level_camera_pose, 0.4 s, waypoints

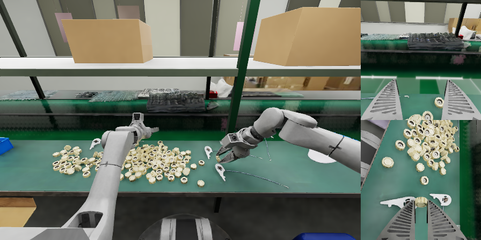R 199 501 560, -37 85 38, -16 -46 87, 29. L -199 451 758, 2 43 90, 100 -2 -1, 119. Base. Camera 576, 0 46 89, 100 0 0
R550625390463585538484454587029 L450613440502543590600498499119 B500500500

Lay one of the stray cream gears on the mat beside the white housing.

R554626391473588539456452576000
